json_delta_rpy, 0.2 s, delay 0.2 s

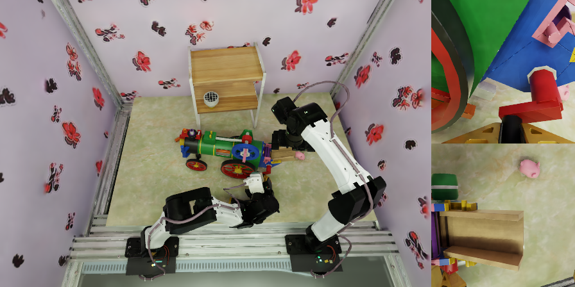R 299 -225 233, 21 -21 -95, -18 -97 17, 88. L 239 -135 90, 92 -30 -24, -16 -87 46, 13. Camera -129 44 961, 53 1 -85, -1 -100 -2

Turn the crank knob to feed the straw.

{"right": {"grip": 0.95}, "left": {"position": {"x": -0.6, "y": -2.6, "z": -1.9}, "grip": 0.10}}
